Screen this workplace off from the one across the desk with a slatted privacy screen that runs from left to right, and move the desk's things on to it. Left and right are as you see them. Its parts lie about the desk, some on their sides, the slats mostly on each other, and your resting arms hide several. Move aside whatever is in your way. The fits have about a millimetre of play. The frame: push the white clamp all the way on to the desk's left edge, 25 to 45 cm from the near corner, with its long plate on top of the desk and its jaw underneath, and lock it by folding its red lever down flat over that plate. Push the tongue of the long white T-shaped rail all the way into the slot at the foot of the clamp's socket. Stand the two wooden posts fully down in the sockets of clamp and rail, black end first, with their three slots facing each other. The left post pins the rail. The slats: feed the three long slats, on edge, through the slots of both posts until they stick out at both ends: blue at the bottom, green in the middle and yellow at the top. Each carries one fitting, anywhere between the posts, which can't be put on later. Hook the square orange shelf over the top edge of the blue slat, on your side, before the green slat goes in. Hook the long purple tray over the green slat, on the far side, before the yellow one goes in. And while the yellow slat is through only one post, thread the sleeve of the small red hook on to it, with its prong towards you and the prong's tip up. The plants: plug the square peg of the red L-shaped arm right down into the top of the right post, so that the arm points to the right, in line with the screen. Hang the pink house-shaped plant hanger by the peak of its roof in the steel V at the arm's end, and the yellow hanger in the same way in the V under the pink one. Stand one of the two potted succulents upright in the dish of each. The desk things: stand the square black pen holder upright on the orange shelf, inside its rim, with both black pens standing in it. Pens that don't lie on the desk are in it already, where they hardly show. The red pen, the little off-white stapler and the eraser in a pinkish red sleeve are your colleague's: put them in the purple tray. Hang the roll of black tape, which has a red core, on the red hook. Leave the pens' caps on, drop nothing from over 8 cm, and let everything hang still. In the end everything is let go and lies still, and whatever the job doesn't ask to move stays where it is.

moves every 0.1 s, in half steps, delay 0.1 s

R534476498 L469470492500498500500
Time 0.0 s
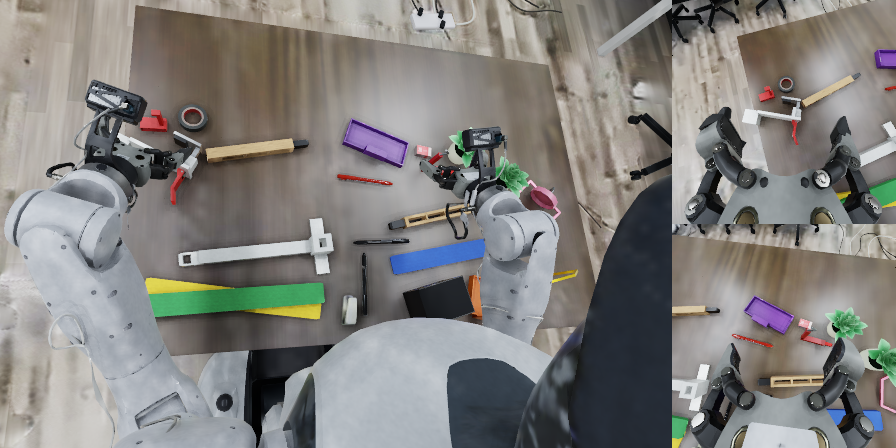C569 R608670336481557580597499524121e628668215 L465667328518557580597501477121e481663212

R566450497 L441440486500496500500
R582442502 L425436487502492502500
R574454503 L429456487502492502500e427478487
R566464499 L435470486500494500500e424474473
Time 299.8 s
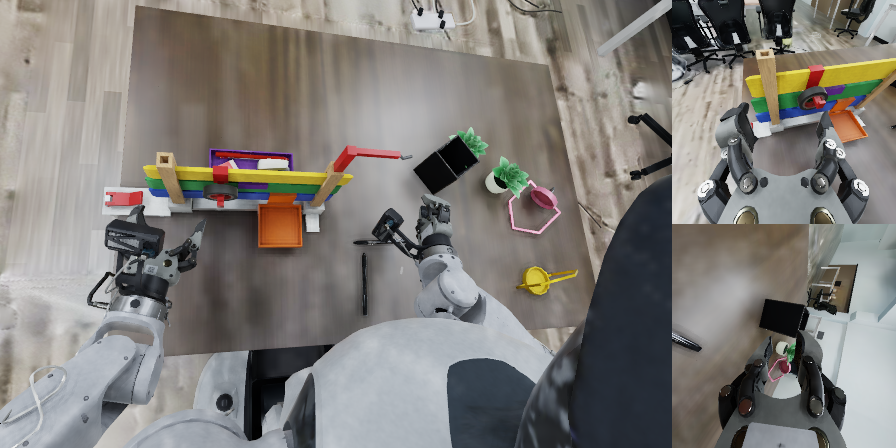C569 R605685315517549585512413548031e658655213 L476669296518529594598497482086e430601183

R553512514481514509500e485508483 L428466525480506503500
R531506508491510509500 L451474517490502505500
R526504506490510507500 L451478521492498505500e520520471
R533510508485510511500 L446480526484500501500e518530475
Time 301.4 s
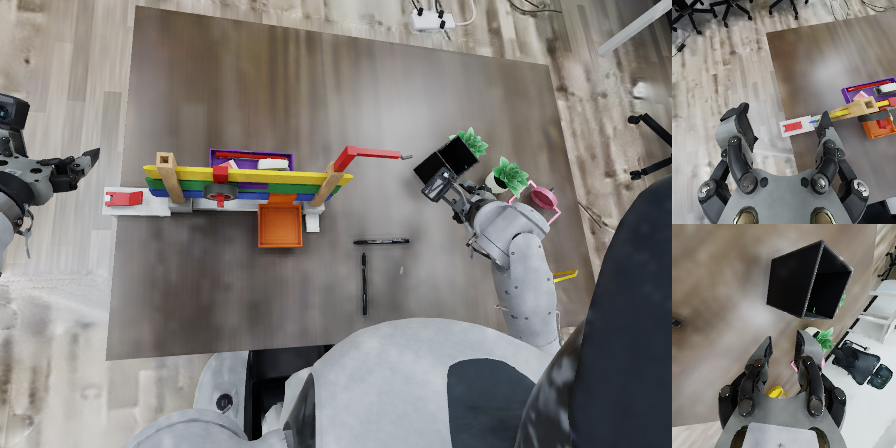C569 R627688322512584554551449569031e649661219 L435654316513557581599498485086e429601186

R515484517489512521500 L428492531500492504500
R510480521488512525500e586450558 L457494519
R514474527486512527500 L485496509
R520466531488508525500
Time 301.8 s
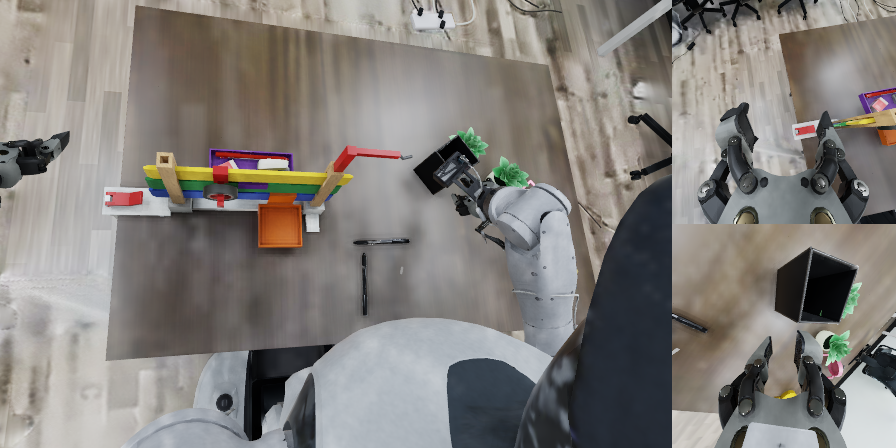C569 R627685325496590544565469569031e656656228 L428653319510558581599500488086e427600189

R508466532488510529500e546454549
R497466536490510533500e531464544
R493470539494508530500
R494482526497506520500
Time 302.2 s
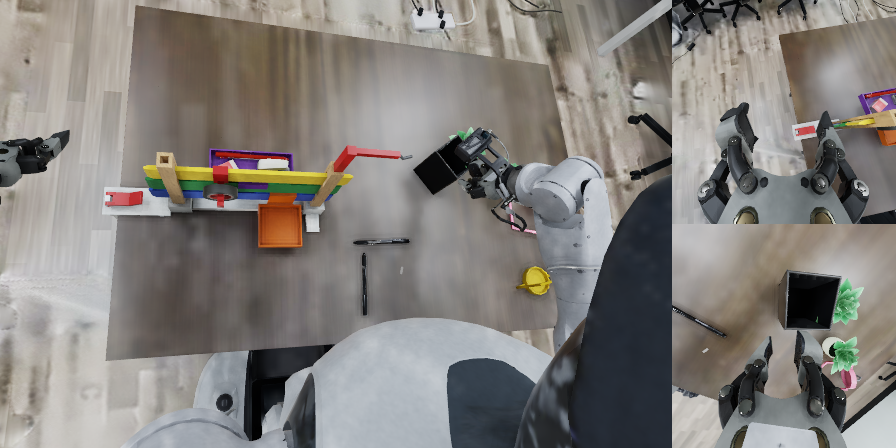C569 R625679331480590539573488567031e663649235 L428653319510557581599500488086e427600189

R491498521499504512500e519478515
R485510517499502510500e525472512
R497512514496500506500
R495510512498500506500
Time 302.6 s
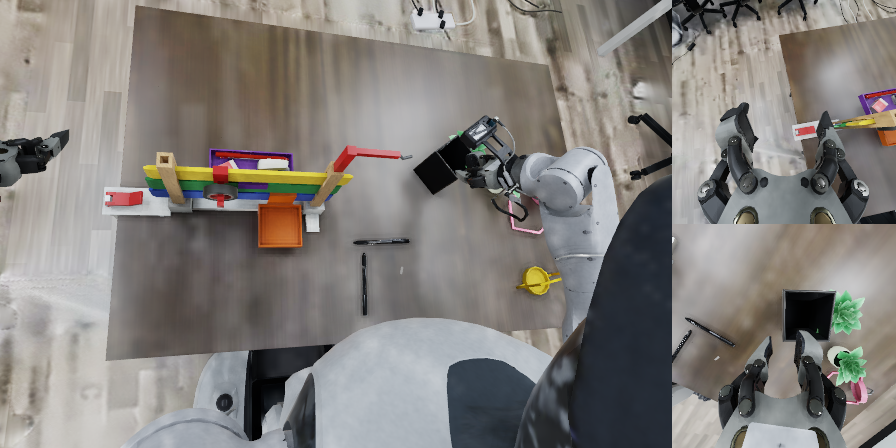C569 R623680334473589538575494566031e666646238 L427653319510557581599499488086e427600189

R493508513498502506500e519478509
R489508509498500506500e523472508
R501508508498500504500
R497508508
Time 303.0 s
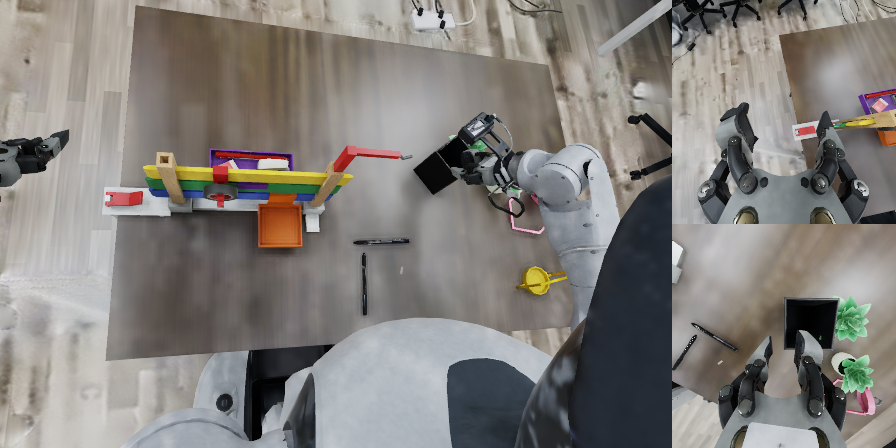C569 R622682337469588537576499565031e668642240 L427653319510557581599499488086e427600189

R494506506500502504500e512484505
R494502504e512482505
R506502502
hold
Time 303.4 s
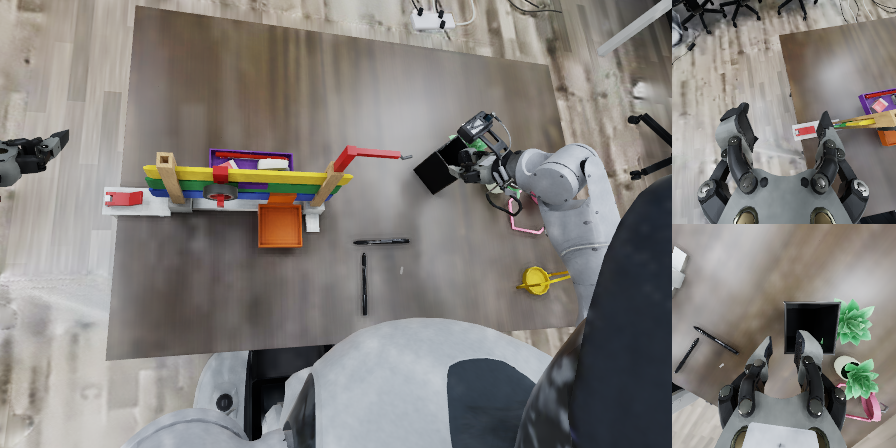C569 R621682337468587538576500565031e669641240 L427653319510557581599499488086e427600189

hold
hold
R496512506
R491526511
R487532511
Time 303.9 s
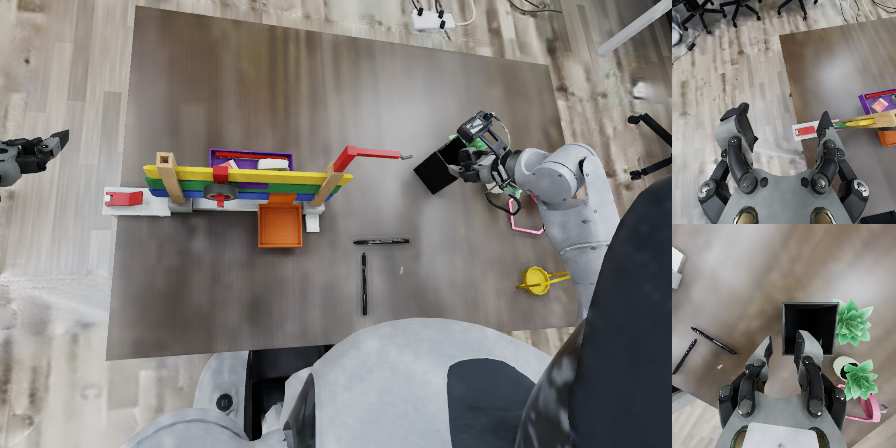C569 R620685339469587538576499565031e668642241 L427653319510557581599499488086e427600189

R485530511
R487526511e495498514
R489524509e497496514
R496516506
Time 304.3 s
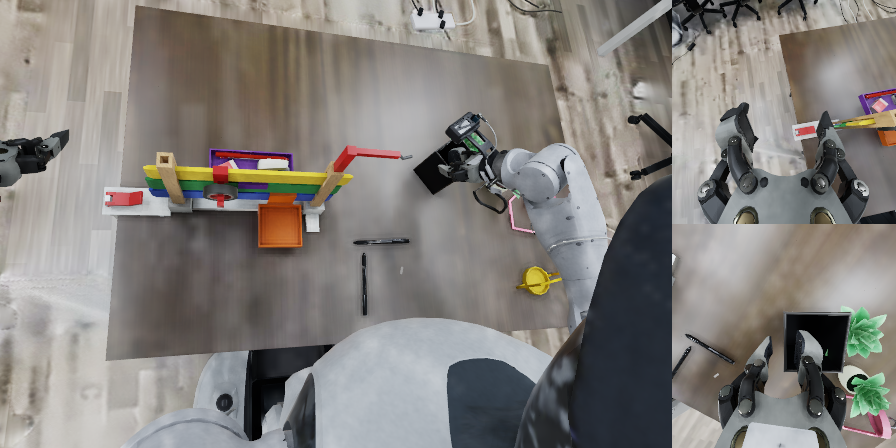C569 R618690341468587538576500565031e666643243 L427653319510557581599499488086e427600189

R498510504
R496504502498500500468
R498502500498500500468
R498500500500500500481
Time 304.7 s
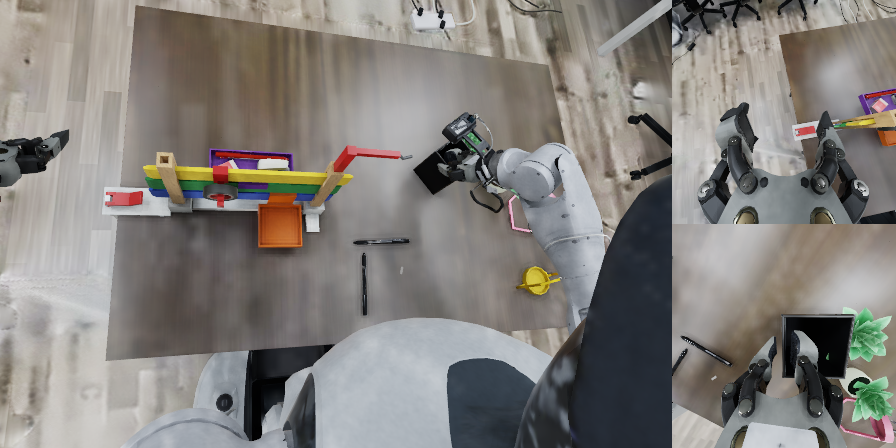C569 R618691341469587537576500565002e666643244 L427653319510557581599499488086e427600189

hold
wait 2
R498486500
R498472500
R498448502
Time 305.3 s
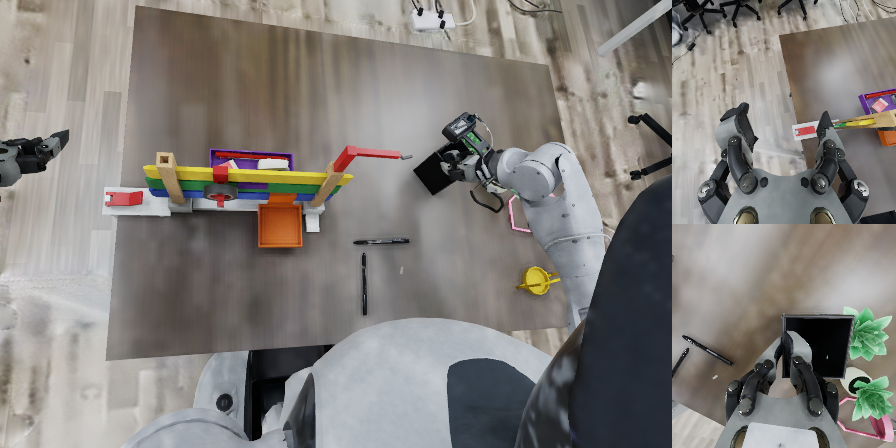C569 R617688341468588537576501565002e667642244 L427653319510557581599499488086e427600189

R502434504
R502454506e515478509
R502480506e510484505
R504496502
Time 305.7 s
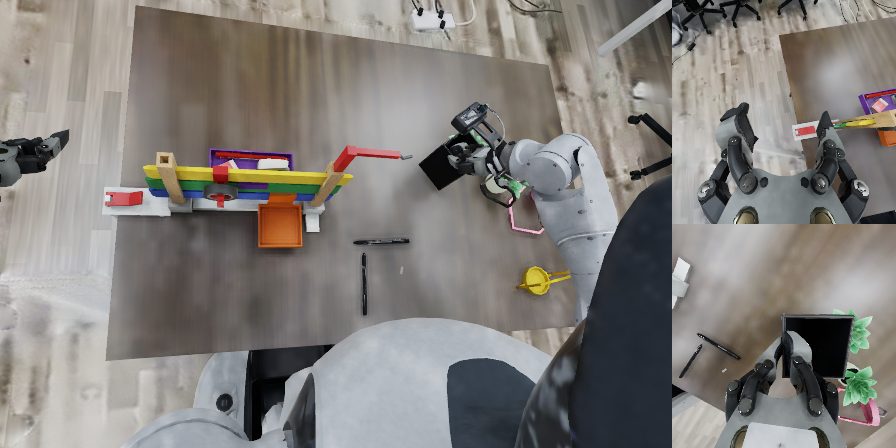C569 R618682341469587537576500565002e668639245 L427653319510557581599499488086e427600189

R502496502
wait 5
R496476464496490506499
R491452428491478511499
R489452427491474511499
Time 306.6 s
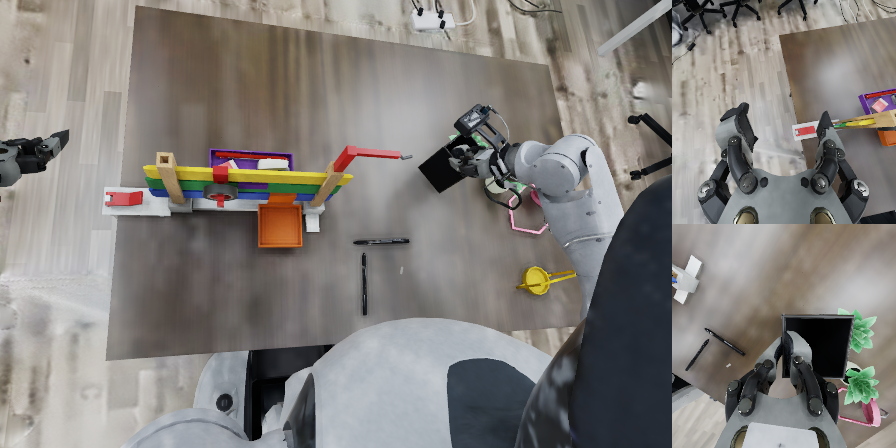C569 R615675332459586530569507572002e672636243 L427653319510557581599499488086e427600189

R484462439493474511499
R485476455493482509499e529458490
R481476457495482508499e530454492
R477472452495478508499
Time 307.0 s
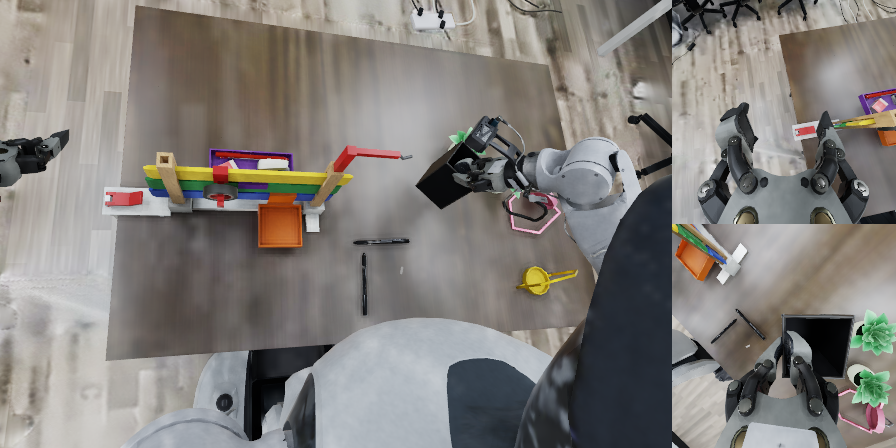C569 R610669322449584518556516581002e677630240 L427653319510557581599499488086e427600189

R475476458497480508499
R471478458499482508499
R463476452499480508499e515472491
R456474447501478510499e516470493
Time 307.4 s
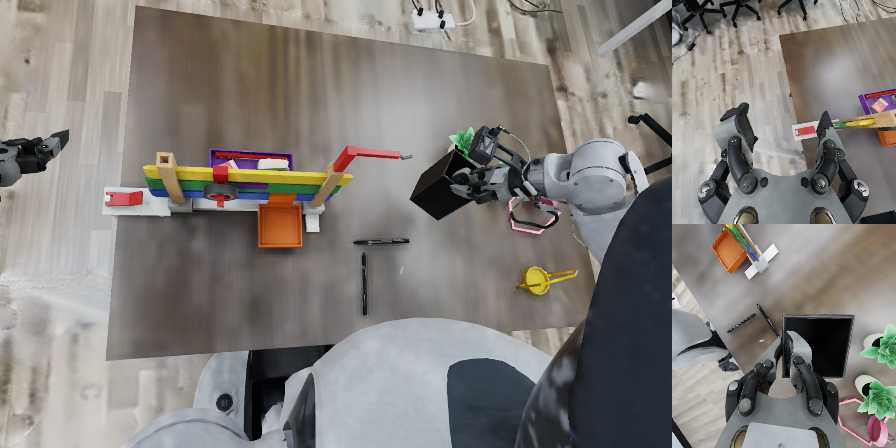C569 R604664314441580510544521588002e679626239 L427653319510557581599499488086e427600189

R478484469500488504499
R474486470502490502499
R459482459504488502499
R446476450504484504499
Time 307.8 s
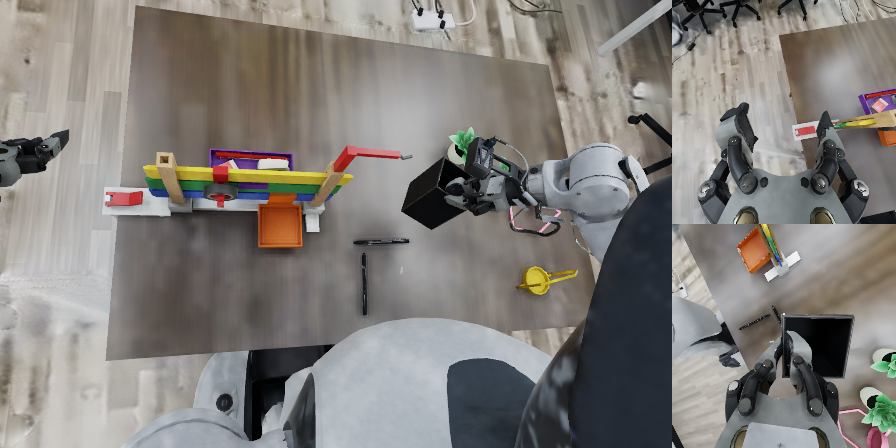C569 R597660306439579506535520592002e681623238 L427653319510557581599499488086e427600189

R468486468502490504499
R464488472504492500499e502492504
R451486465508492497499e499496510
R441480456510488497499
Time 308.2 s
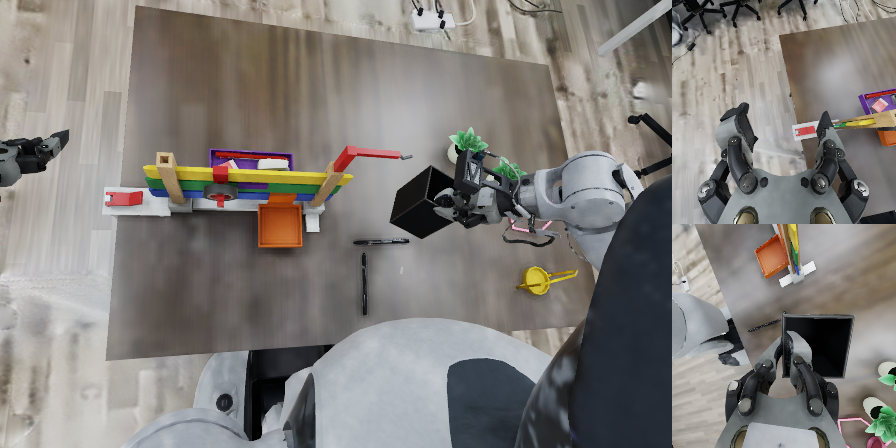C569 R589657299438579505529517594002e680623239 L427653319510557581599499488086e427600189

R462486473506492500499
R458490475508492497499
R446492472510494493499
R429488461510490495499
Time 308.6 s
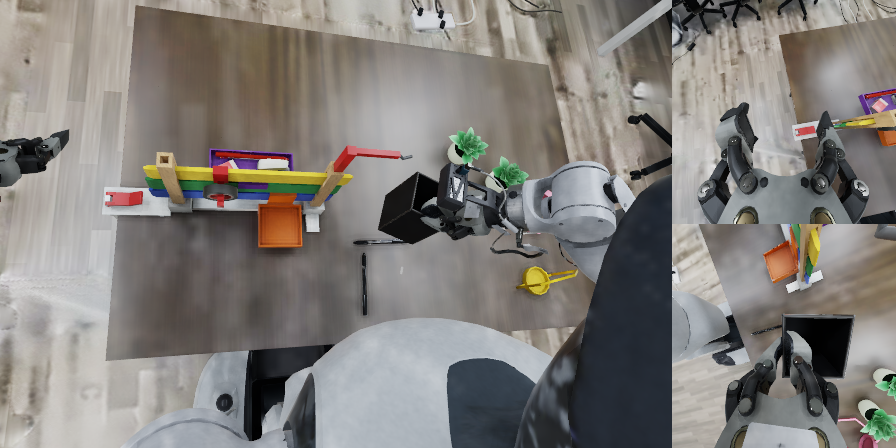C569 R579655293441581507524509597002e677625243 L427653319510557581599499488086e427600189

R452490475506492498499e482506533
R450494477506492496499e477504542
R442498480509494491499
R424494469510488493499
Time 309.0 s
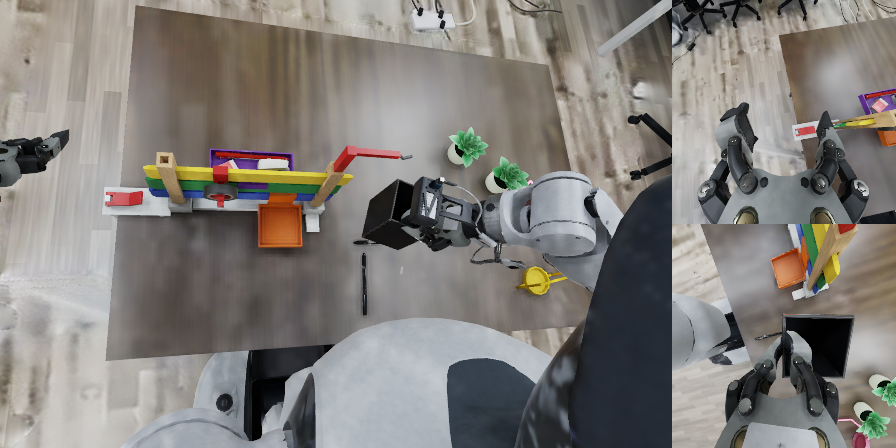C569 R570655289445583509522504598002e672629251 L427653319510557581599499488086e427600189

R448494478504490498499
R447500482504490498499e463500549
R439510486505492492499e450498562
R427510481505488492499
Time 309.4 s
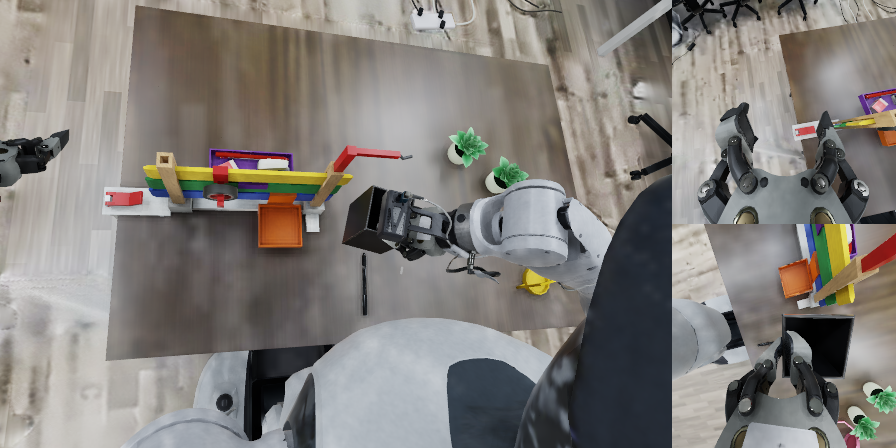C569 R559655285448585509516500599002e663632261 L427653319510557581599499488086e427600189

R449504486502490496499
R449508492500490498499
R440520496502490496499e451490546
R427524491502486496499e439486550
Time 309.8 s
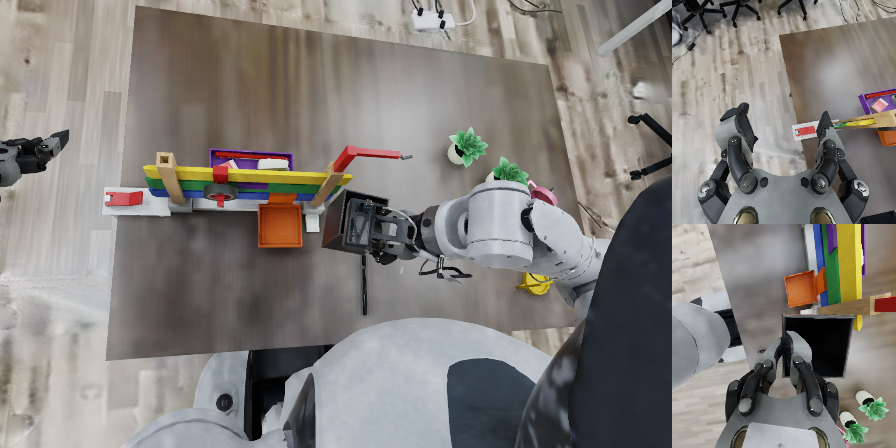C569 R547658283450586506509499600002e652633270 L427653319510557581599499488086e427600189

R456514497502490498499
R454518501498490500499
R442528506498488498499e449506522
R432534507498488498499e437510522
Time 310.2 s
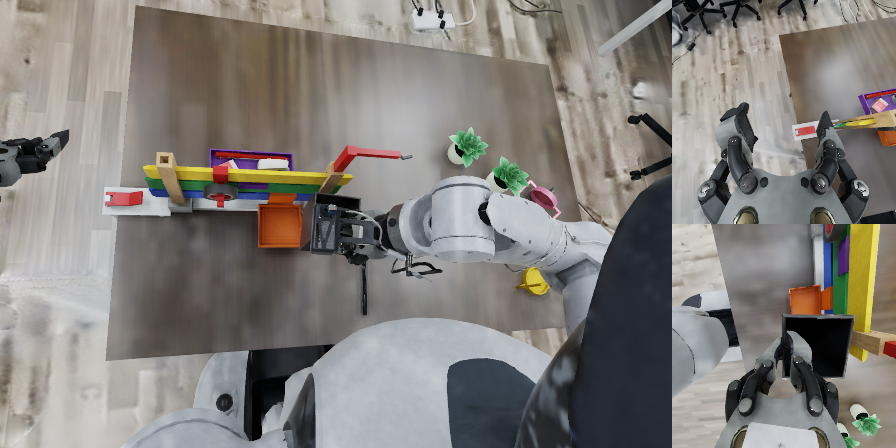C569 R536663284451587501500499600002e643633276 L428653319510557581599499488086e427600189

R456520503500492500499
R462526507498494500499
R459534513498492502499
R461536515496494500499
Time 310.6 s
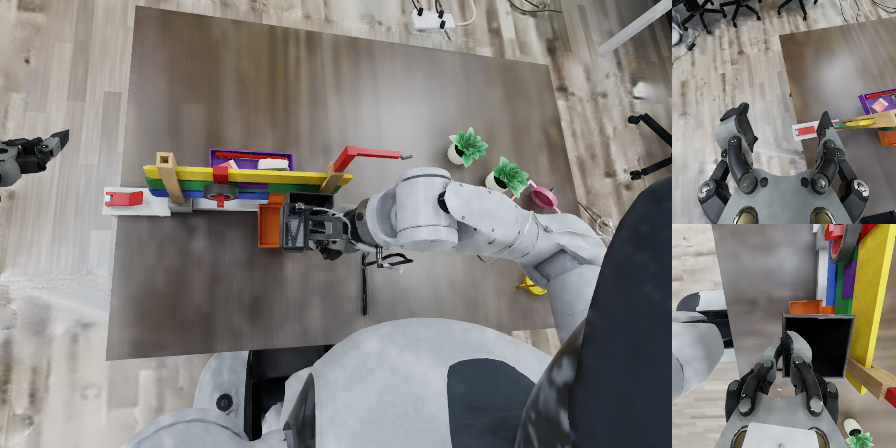C569 R529668286451587499495499600002e636634278 L428653319510557581599499488086e427600189

R469528510498494500499
R474520508
R486520505498498504499e491522487
R494520506496500506499e501526482
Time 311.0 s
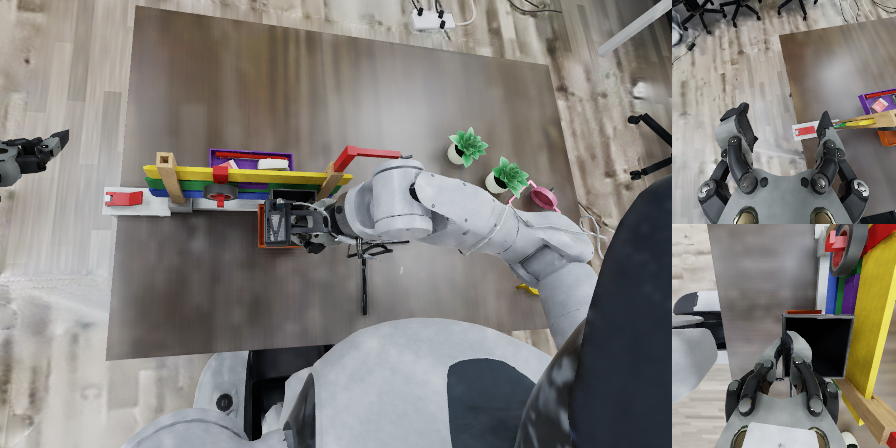C569 R524673288450586496492500600002e632636277 L427653319510557581599499488086e427600189

R498518506496500506499
R501516508498500506499
R503514508
R503516508496502504499
